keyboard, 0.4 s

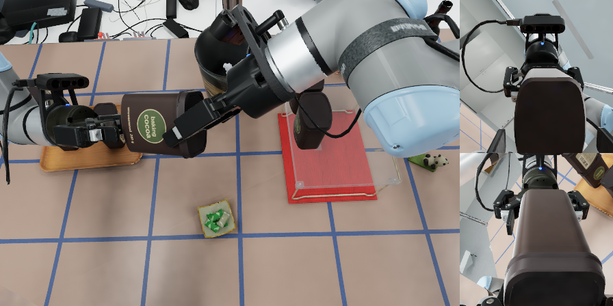R -87 390 214, -80 57 -19, 35 71 61, 71. L -162 407 235, 94 -28 -21, -35 -71 -61, 87. Camera 804, -3 91 42, 100 4 0

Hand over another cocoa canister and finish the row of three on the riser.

R> d3 r3 w1 x40
